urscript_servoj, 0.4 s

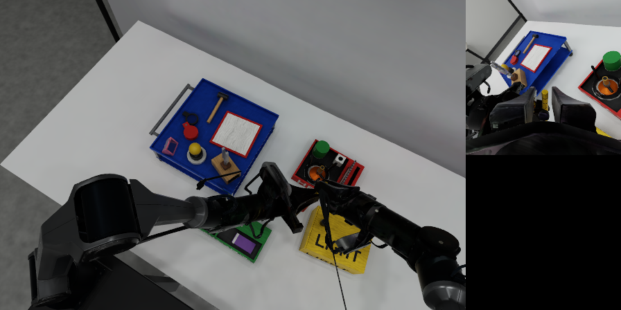R joints 2 119 -76 76 54 105, 434 -72 214, 27 82 -50, 62 -55 -56, 21. L joints -40 126 -60 8 -49 -23, 412 -59 189, 70 -69 -18, 61 72 -34, 7. Camera 167 1 835, 34 20 -92, 52 -86 0
servoj([0.0329, 2.0739, -1.3217, 1.3351, 0.9347, 1.8413]) # right
rq_move(200) # right
servoj([-0.6961, 2.2032, -1.0530, 0.1366, -0.8635, -0.3989]) # left
rq_move(237) # left

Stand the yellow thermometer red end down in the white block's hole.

servoj([0.0320, 2.0750, -1.3213, 1.3371, 0.9311, 1.8352]) # right
rq_move(255) # right
servoj([-0.6959, 2.2018, -1.0532, 0.1366, -0.8629, -0.3977]) # left
rq_move(255) # left
